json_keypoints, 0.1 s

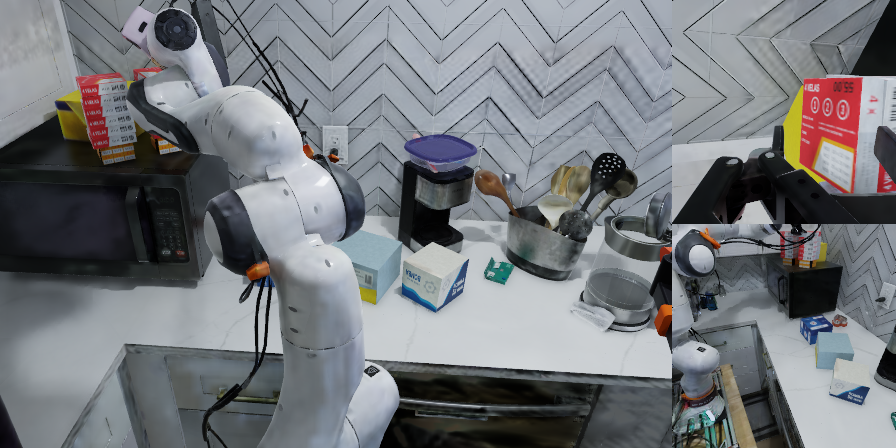R 701 338 552, 89 28 -36, -31 -20 -93, 65. Camera -502 21 835, 86 -5 -51, -5 -100 1
{"arm": {"points": [594.4, 304.3, 594.5, 714.4, 346.8, 591.3, 688.1, 329.7, 512.1]}}

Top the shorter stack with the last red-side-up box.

{"arm": {"points": [553.0, 283.7, 637.6, 676.7, 328.4, 642.7, 641.2, 307.1, 542.8]}}
